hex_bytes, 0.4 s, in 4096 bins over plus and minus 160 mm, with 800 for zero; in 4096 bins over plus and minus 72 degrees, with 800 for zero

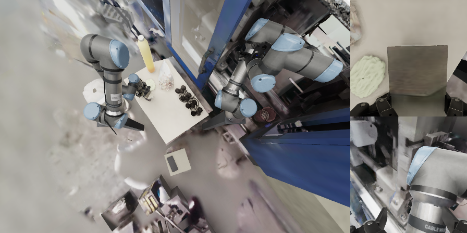R 392 668 464, 19 54 82, 98 -11 -16, 88. L -303 1269 447, 0 100 0, -44 0 -90, 71. Camera 2188, 0 99 17, 100 0 0

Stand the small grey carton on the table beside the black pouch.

8008008008008008000008107FE7FE8047FC803A56
